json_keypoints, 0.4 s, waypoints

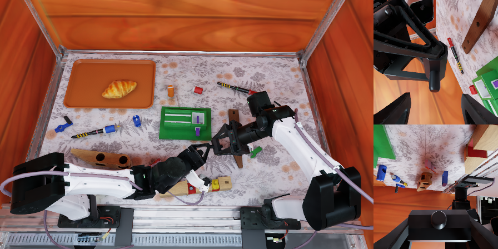R 200 -116 173, -10 77 -63, -98 -18 -7, 50. L 181 -68 185, 67 -68 -29, -2 38 -92, 47. Camera -146 5 957, 48 -2 -88, 0 -100 3
{"right": {"points": [212.2, -208.2, 248.9, 234.5, -109.9, 175.1, 166.3, -122.4, 170.5]}, "left": {"points": [99.9, 13.5, 219.7, 180.1, -55.3, 153.8, 181.2, -80.8, 215.7]}}

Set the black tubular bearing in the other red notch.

{"right": {"points": [212.1, -208.1, 248.8, 214.1, -113.6, 173.5, 186.4, -118.7, 171.7]}, "left": {"points": [114.0, -2.7, 213.6, 193.2, -73.1, 148.4, 194.0, -97.8, 209.2]}}
